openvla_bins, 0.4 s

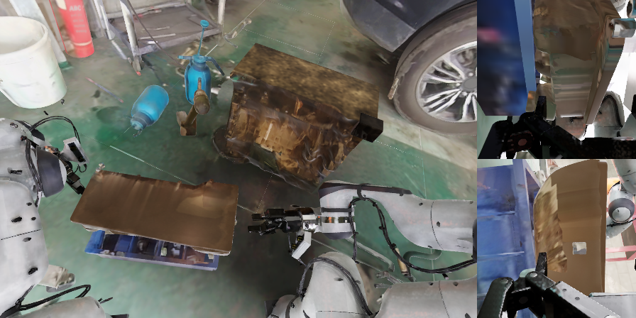R 37 216 776, -99 1 -16, 11 -64 -76, 88. L -526 98 782, 82 49 -29, 12 -64 -76, 87. Camera 920, 14 -58 -80

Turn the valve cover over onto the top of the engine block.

99 133 128 128 129 129 255 140 135 129 129 129 130 255
